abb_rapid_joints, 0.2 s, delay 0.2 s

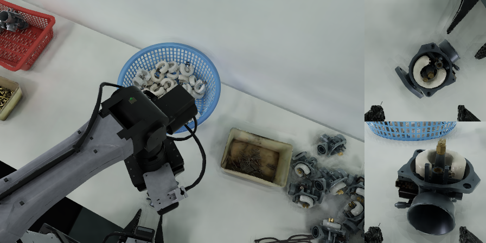R joints 88 116 36 38 69 42, 170 97 39, 94 23 -23, 24 -97 0, 53. L joints -21 96 85 -84 14 107, 247 95 162, -15 -19 -97, -78 62 0, 50. Camera 160 -5 770, 34 18 -92, 44 -90 -1
T_ROB_R: MoveAbsJ [88.2,116.1,35.5,37.5,68.8,41.6], vmax, fine, tool0;
T_ROB_R: g_MoveTo 52.9;
T_ROB_L: MoveAbsJ [-21.3,95.6,85.3,-83.8,13.7,107.5], vmax, fine, tool0;
T_ROB_L: g_MoveTo 49.9;

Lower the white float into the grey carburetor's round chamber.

T_ROB_R: MoveAbsJ [92.3,106.0,38.0,14.8,73.9,52.3], vmax, fine, tool0;
T_ROB_R: g_MoveTo 53.6;
T_ROB_L: MoveAbsJ [-21.6,90.5,88.3,-86.2,12.8,106.6], vmax, fine, tool0;
T_ROB_L: g_MoveTo 48.9;
